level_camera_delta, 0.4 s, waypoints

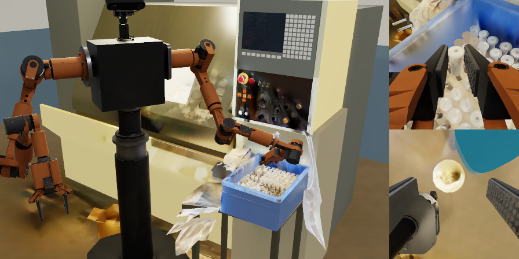R -469 710 1094, 15 97 -20, -89 4 -45, 72. L 349 815 1736, -27 63 73, 96 15 23, 18. Base. Camera 992, 0 34 94, 100 0 0

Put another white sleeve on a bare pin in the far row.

R500500500 L503513518526493488496 B500500500
